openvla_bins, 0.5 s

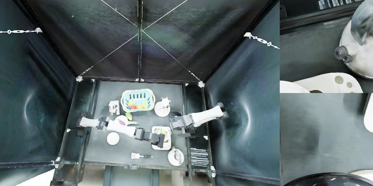R 292 197 1221, -3 20 98, -99 12 -5, 23. L 159 375 1197, 79 36 49, -26 93 -28, 32. Camera 1331, 0 -39 -92

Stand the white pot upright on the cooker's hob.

128 128 128 128 128 128 0 97 103 88 118 136 118 108
